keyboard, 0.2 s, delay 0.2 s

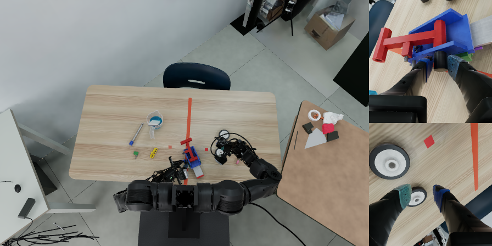R 183 1230 322, -35 89 29, -76 -45 46, 28. L -4 1261 235, 67 42 61, 32 59 -75, 18. Camera 1324, -1 94 35, 100 1 0

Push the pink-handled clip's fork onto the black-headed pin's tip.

R> d20 f8 s14 k3 q1 l4 L> x18
